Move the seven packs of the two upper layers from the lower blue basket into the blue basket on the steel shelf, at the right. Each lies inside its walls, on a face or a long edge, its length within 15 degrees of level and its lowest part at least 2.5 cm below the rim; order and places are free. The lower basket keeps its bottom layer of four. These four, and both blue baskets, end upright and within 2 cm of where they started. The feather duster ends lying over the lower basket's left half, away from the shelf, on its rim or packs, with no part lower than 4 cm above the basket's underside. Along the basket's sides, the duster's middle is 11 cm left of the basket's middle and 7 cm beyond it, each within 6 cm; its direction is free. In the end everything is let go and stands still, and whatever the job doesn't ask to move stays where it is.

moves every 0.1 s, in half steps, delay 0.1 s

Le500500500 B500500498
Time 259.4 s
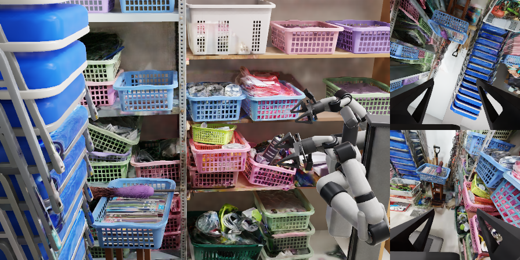C521 R617665714408539506498481598089e727689719 L574664596408536517496534406089e651712544

L497498496502500500500e496500499
L493494495504500499500e492498500
L490490492508500498500e487498498
L490484490510502498500e484498499
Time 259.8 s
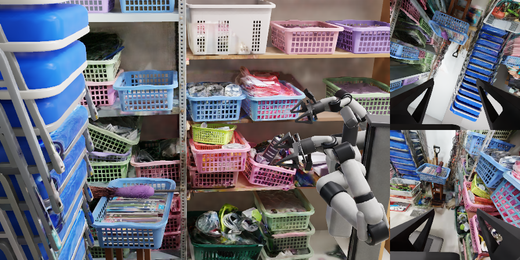C521 R618665714408539506498481598089e727689719 L573664596409537518496536407089e650712544

L487478488512502498500e481498498
L485476487514502497500e477496498
L481476485516502497500e475496499
L478474484518502496500e473496499
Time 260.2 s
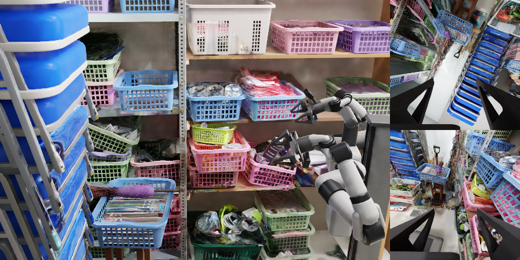C521 R618665714408539506498481598089e727689719 L570661594411538525494544410089e646711544

L478472482518504496500e469496500
L476470484520504496500e467492500
L473468485519504494500e465490499
L471468487519506492500e461486500
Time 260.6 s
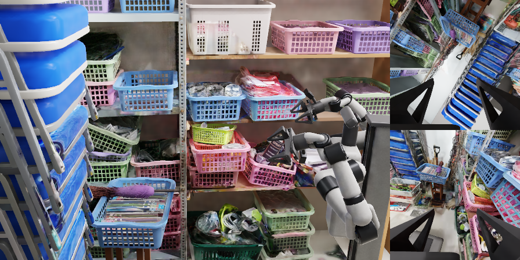C521 R618665714408539506498481598089e727689719 L565657592413537532492554416089e640710544

L469466488521508492500e460486502
L468466492521508492500e460484502
L466468494520508490500e458482504
L465468501520510488500e456478505
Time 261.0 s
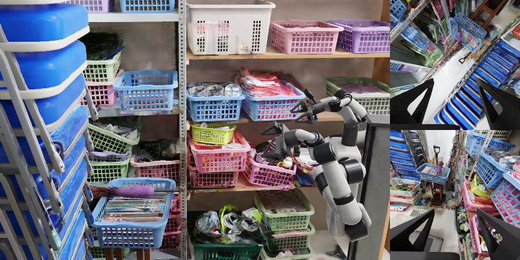C521 R618665714408539506498481598089e727689719 L557651591419539545492568427089e631707544

L464468505520510488500e456474505
L464468511518512486500e456470507
L464470515515512485500e457466509
L465472519513512485500e457464511
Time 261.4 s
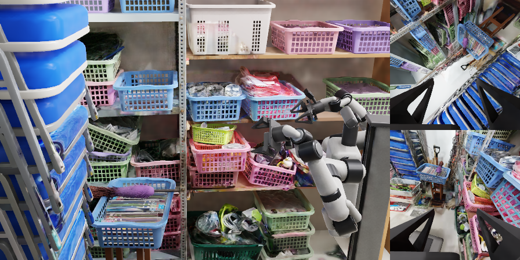C521 R618665714408539506498481598089e727689719 L548647594429541557494577437089e622701545

L467472529511514484500e459460510
L466476533511514482500e460456512
L471478540508512480500e464454513
L474480546504512481500e466452515
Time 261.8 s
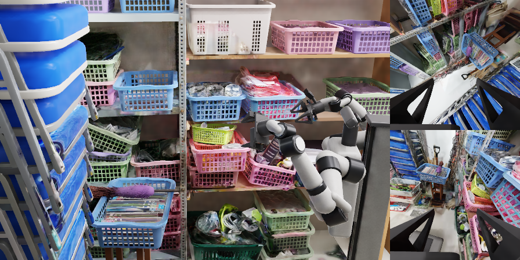C521 R618665714408539506498481598089e727689719 L541644602441545567499583444089e614693548

L477484549500514480500e469448516
L482488553500512478500e471446518
L487492556498512478500e477446519
L491496557494512479500e480444520
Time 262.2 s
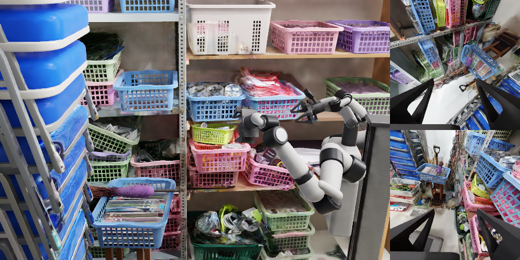C521 R618665714408539506498481598089e727689719 L536644614457554572507582443089e609683551

L493502556490508480500e484442522
L499504555488506480500e490442522
L502510551484506481500e494440522
L505516544482504479500e498440523
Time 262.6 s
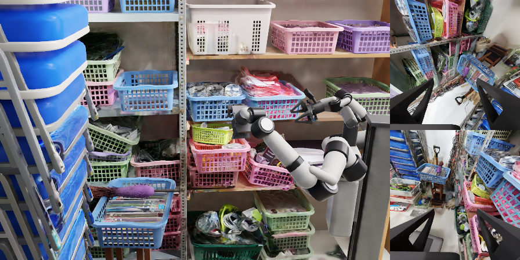C521 R618665714408539506498481598089e727689719 L534648626472566569517574435089e606672556

L508520541480502480500e503442524
L511522535480500482500e507444523
L511526526478498484500e511446522
L511528516476496484500e515446522
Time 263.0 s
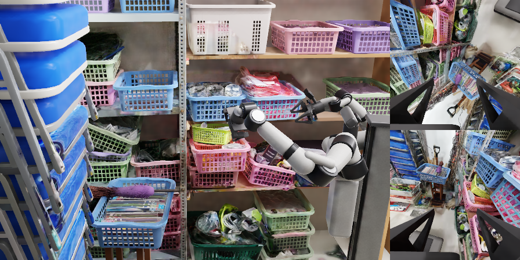C521 R618665714408539506498481598089e727689719 L536656633483579559526561425089e607661560

L514530507475494485500e518448521
L514528499475492487500e520452520
L512528489475490489500e524454520
L511528482473488489500e526456519
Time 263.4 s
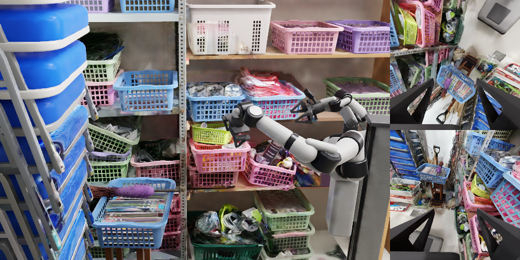C521 R618665714408539506498481598089e727689719 L538665634490590542536543417089e611652564

L511526473474486491500e528460517
L512522467474486493500e530462516
L510520459476484493500e529466515
L509516453476482495500e529468515
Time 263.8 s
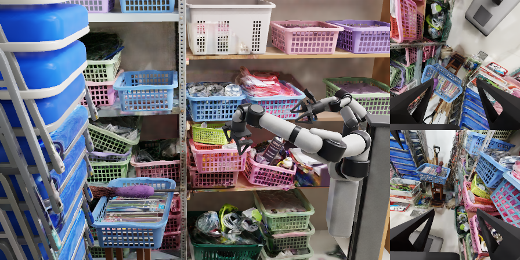C521 R618665714408539506498481598089e727689719 L540673627494597524547524415089e616644568

L511512451476484495500e531470512
L510506449479484496500e529474513
L508504449481484498500e529476511
L508502447481484498500e528480509
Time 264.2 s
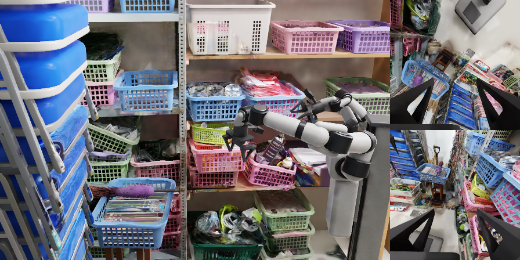C521 R618665714408539506498481598089e727689719 L542677617495599509556510418089e621639570

L510500449483484497500e526482507
L509498453485484499500e526484507
L507496456488486500500e524486505
L508494460488488500500e519488504
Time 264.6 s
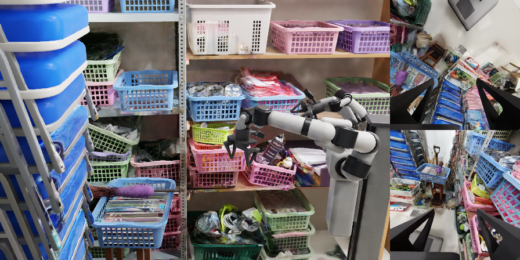C521 R618665714408539506498481598089e727689719 L543678607496600498564501423089e626636571

L507494466490490500500e517490505
L507494472492490500500e513492504
L506494478494492499500e509496502
L503494485e506496501
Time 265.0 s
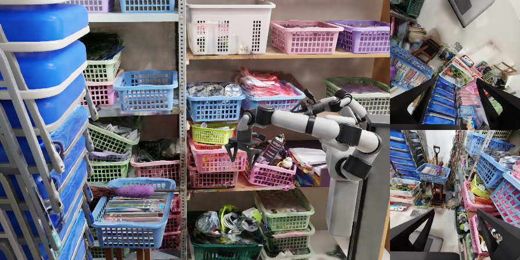C521 R618665714408539506498481598089e727689719 L544678603496600492568497427089e628635572

L502496489e502498502
L503498493
L504498497
L502498498
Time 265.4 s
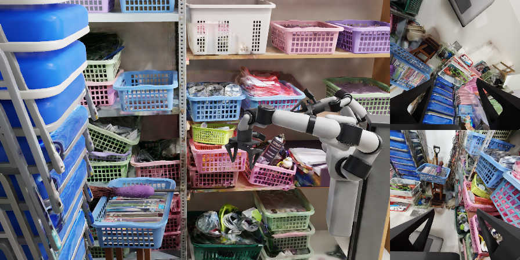C521 R618665714408539506498481598089e727689719 L544677602496600492569497428089e629635572

hold
hold
hold
hold
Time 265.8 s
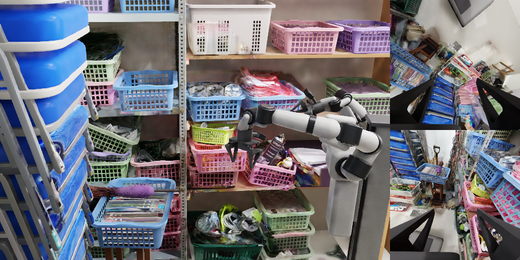C521 R618665714408539506498481598089e727688719 L544677601497600491569496428089e629633575

hold
R511462494501496506500 L500472498
R520422488500494512500 L500444500
R525396483501492516500 L499424506
R526398478503490514500e511452492 L499416515499504506500
R528396478503490514500e515448485 L496412523497506507500
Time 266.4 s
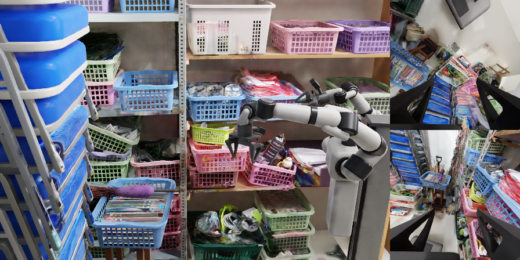C521 R623644711404527503497478597089e728683719 L545667598499600493571496430089e630628586

R521408484498490511500 L496414523495506505500e501432535
R523400483498490511500 L498414519498506500500e499422516
R529376482501492516500 L499416504e499420506
R530378478501490516500 L500420498500500500500e500420502
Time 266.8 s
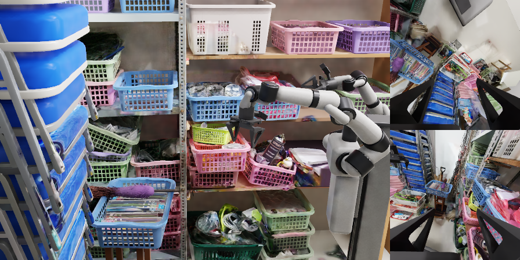C521 R629626709402519498493478597089e730674718 L544653602494599492570498429089e631619596

R517426484500492510500e511456485 L500442500498502492500e493422497
R518422486500494510500e513454483 L500442498500502490500e491422498
R523402491500494512500 L500434498499500496500e495422497
R517420495500496510500 L500452498500502490500e489424494
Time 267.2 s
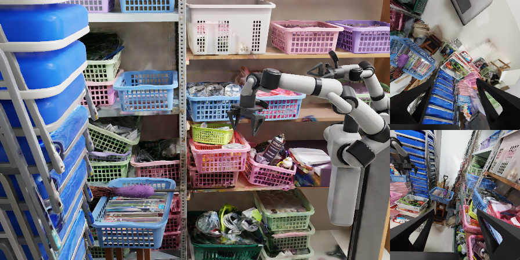C521 R633609706401510493491476597089e731666716 L544642602493599492570499429089e631609596

R516424487502494508500 L500448498500502490500e489424496
R523400481503492514500 L499434496500500492500e493422497
R531374484502492520500 L500426498500500498500e498420498
R517422484502492510500e509452486 L500448498500502490500e489424496
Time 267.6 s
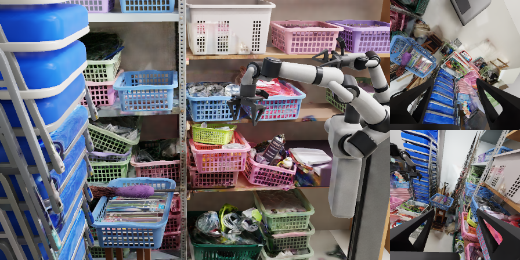C521 R637593703401502489489475596089e731657716 L544632602493599492570499429089e631599596

R517422484502492508500e511448484 L500442498500502490500e491424498
R523402491500494512500 L500434498499500496500e496422499
R518422496498496511500 L498450498500502490500e489424496
R515424485500494508500 L500446498500502490500e489424498
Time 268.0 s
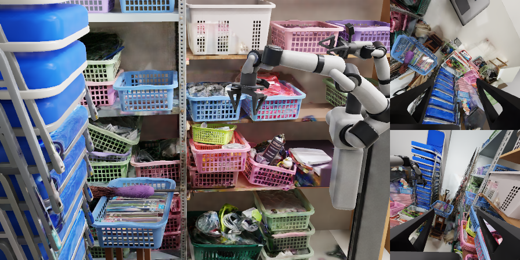C521 R641578701401495485487472595089e733647715 L544622602493599492570499429089e631589596

R524400479500490512500 L500434498500502492500e494422499
R535374481502490520500 L500428498500500498500e498420498
R517424484502494510500e507452486 L500450500500502490500e489424496
R517424482502494510500e509448484 L500444498500502490500e491424498
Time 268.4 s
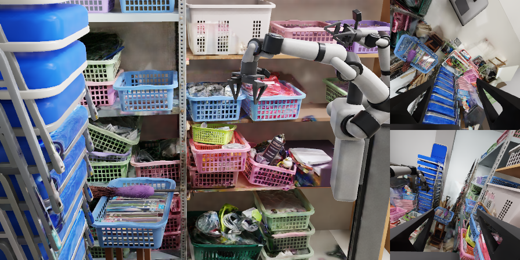C521 R646561697403487480484470594089e733638714 L544612601493599492570499428089e631579596

R517430493500494508500 L500460498500500492500e489432494
R514440497499496506500 L498480498500500492500e488452492
R507460496501498504500 L498496498498502492500e490472490
R507470495
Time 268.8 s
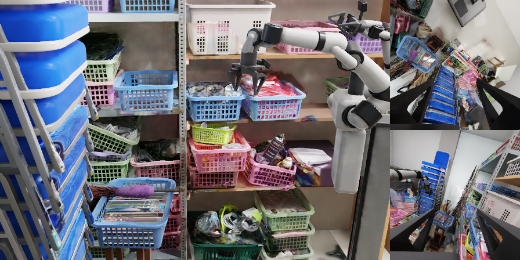C521 R648551696404483477483469594089e734632713 L544606602495600491569497428089e630572596

R507478495501498504500 L502502498
R505480495 L502504498
R503482495
R505482495500496502500
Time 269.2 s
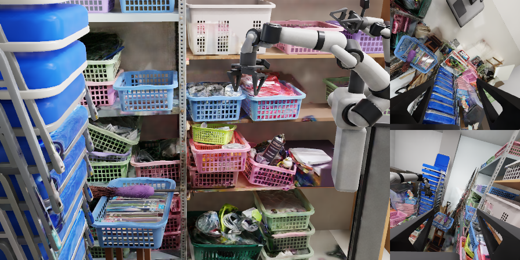C521 R649548695405481476483469593089e734629713 L544607601496600491570496428089e630571596

R504482497
R502486498 Le500500492
R499494494 Le500500492
R497498496 Le502500489
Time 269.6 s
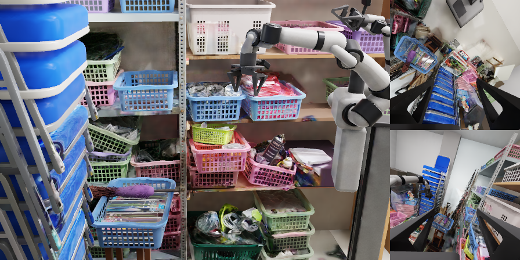C521 R650546695405480476483469593089e733628714 L544607601496600491569496428089e630571596

Le502500489
Le502500489
Le502500489
Le502500489
Le502500489
Le502500489
B504501494
B508502488
B512503484
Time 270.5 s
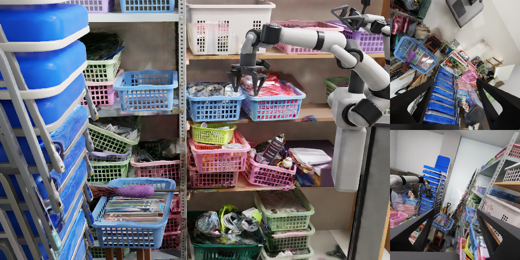C521 R650546695405481476483469593089e733628713 L544607602497600491569496428089e629571596

B515504482
B516504481
B516504481
B516504481
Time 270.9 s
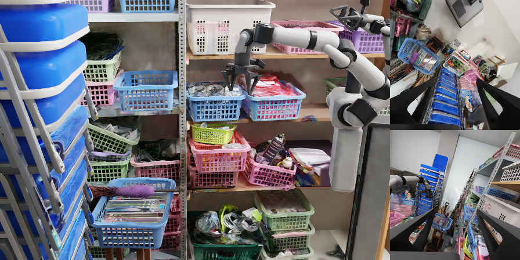C521 R648546696404481480487469594089e732628711 L538607607496600491566496425089e623571598

B516504482
B516504482
B516505482
B516505482
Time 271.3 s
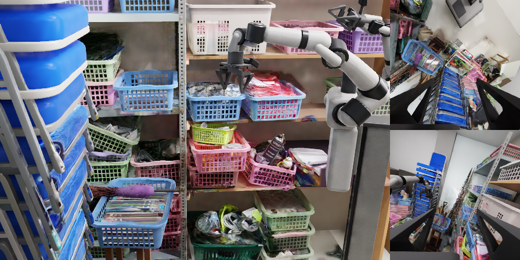C521 R646546696403481483490469594089e731628708 L533607611496600491563496423089e618571599

B516505482
B516504481
B516504481
B516504481
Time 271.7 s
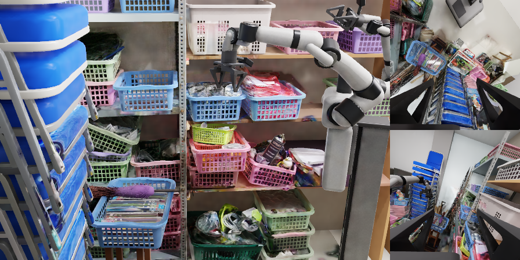C521 R643546697403481487494469595089e729628705 L527607617496600492560496420089e612571601

B515505481
B515505482
B515505482
B516504482
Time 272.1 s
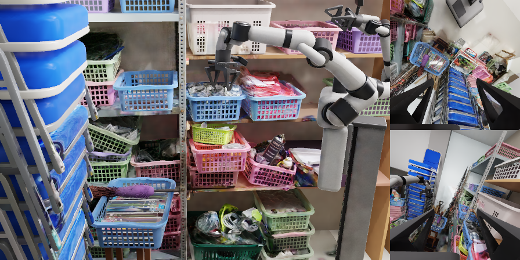C521 R642546698402481491498469595089e727628703 L522607623495600492557496418089e606571604

B516504482
B516504481
B516505481
B516505481
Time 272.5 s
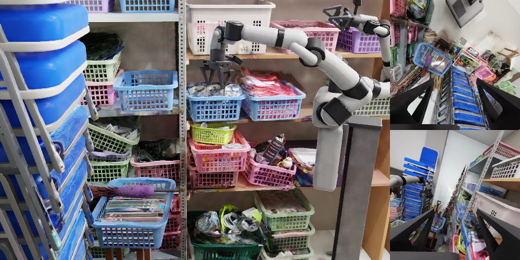C521 R640546699402481495501469595089e725628700 L518607628495600492553496416089e600571606

B516505482
B516504482
B516504482
B516504482
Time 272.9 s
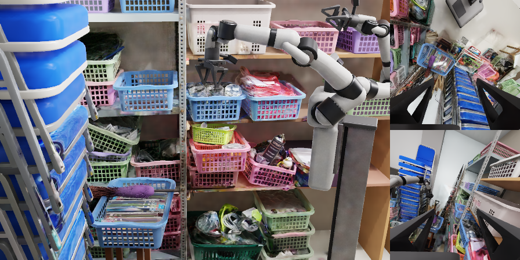C521 R637546700402480499505469595089e723628698 L513607634495600492550496414089e595571609

B516504481
B516504481
B516504481
B515504482
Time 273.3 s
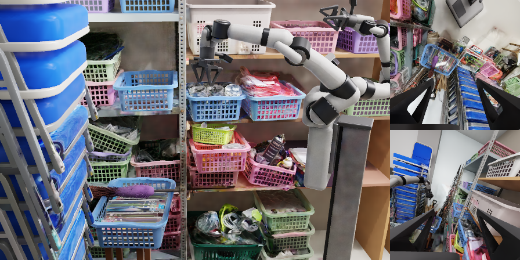C521 R635546701402480503509469595089e721628696 L508607640494600492547496412089e589571611

B515504482
B515504482
B516504482
B516504481
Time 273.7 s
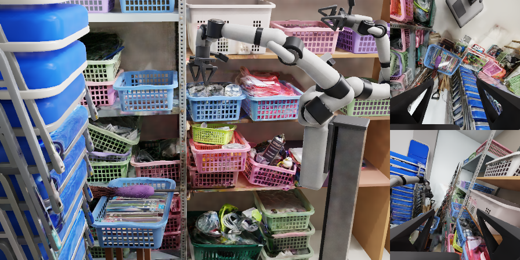C521 R634546702402480506512469594089e719628693 L504607646494600493543496410089e584571614

B516503481
B516503481
B516503482
B516503482
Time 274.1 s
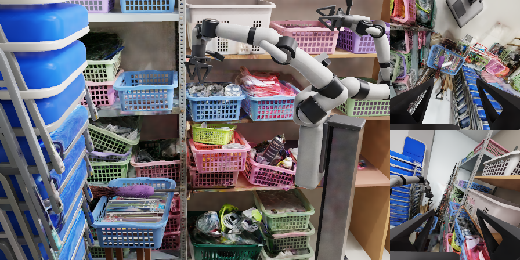C521 R632546703402480510516469594089e717628691 L500607652494600493539496408089e578571617

B516503482
B517503482
B517503481
B517503481
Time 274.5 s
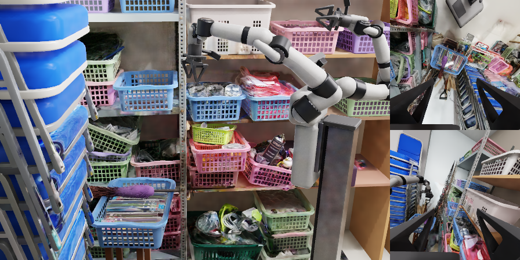C521 R630546704403480514520469593089e714628689 L496607659494600493536496407089e573571621

B516503481
B516503482
B516503482
B516503482
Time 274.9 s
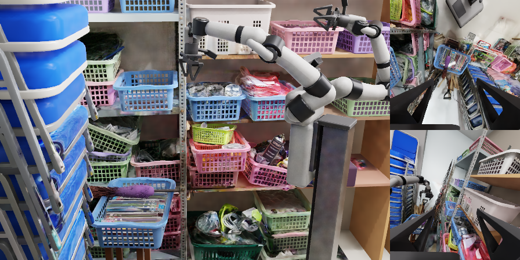C521 R628546706404480518523469592089e712628687 L493607665493600493532496405089e568571625

B516504482
B516504481
B516504481
B516503481
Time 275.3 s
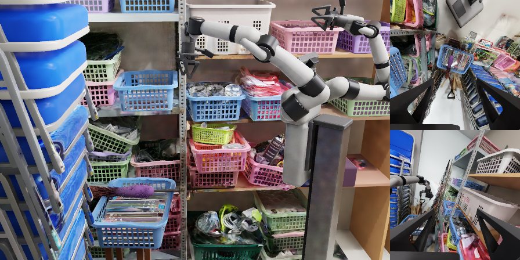C521 R626546707404480522527469591089e709628685 L490607672493600494529496404089e563571628

B516503482
B516503482
B516503482
B516503482
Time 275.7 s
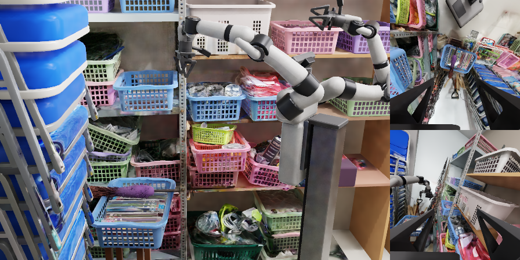C521 R625546709405480525530469590089e707628684 L487607679493600494525496403089e559571632

B516503481
B516503481
B517503481
B517504482
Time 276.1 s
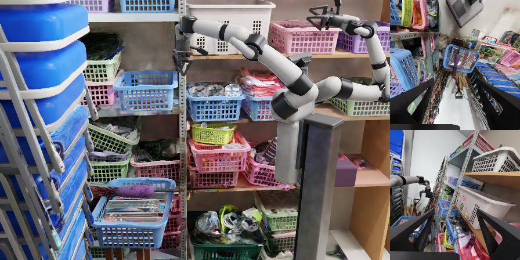C521 R623546710406480529534469589089e704628682 L484607686493600494521496402089e554571637

B517504482
B516504482
B516503482
B516503481
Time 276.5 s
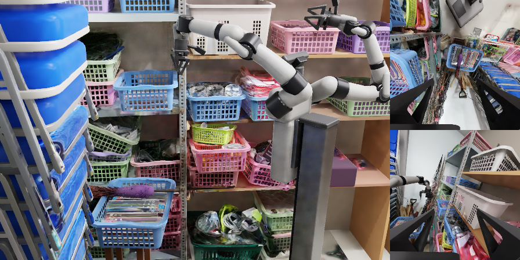C521 R622546712408480533537469587089e702628681 L482607693492600494517496402089e550571641

B516503481
B516503481
B516504482
B516504482
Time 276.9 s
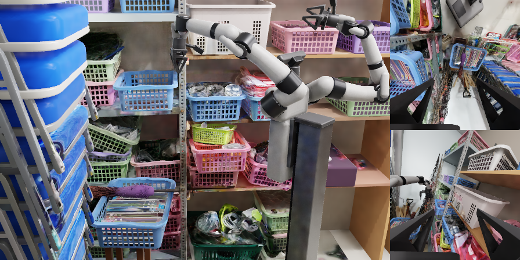C521 R620546714409480536541469586089e699628679 L480607700492600495513496401089e546571646

B516504482
B517504482
B517503481
B517503481
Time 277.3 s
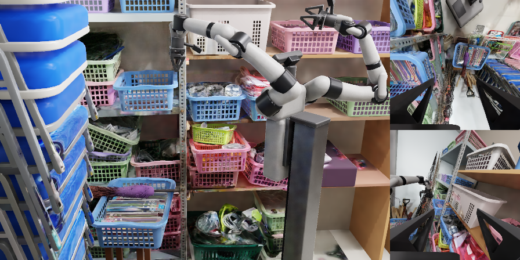C521 R619546715410480540544469584089e696628678 L478607707492600495509496401089e542571650

B516503482
B516504482
B516504482
B516504481
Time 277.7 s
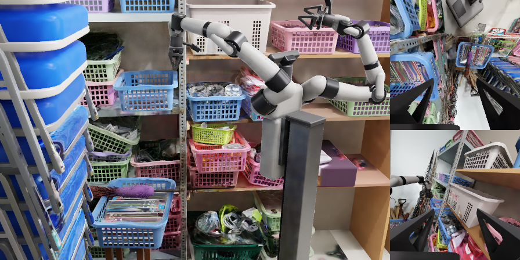C521 R618546717412480543547469582089e693628677 L477607715492600495506496400089e538571655

B516504481
B516503481
B516503482
B516503482
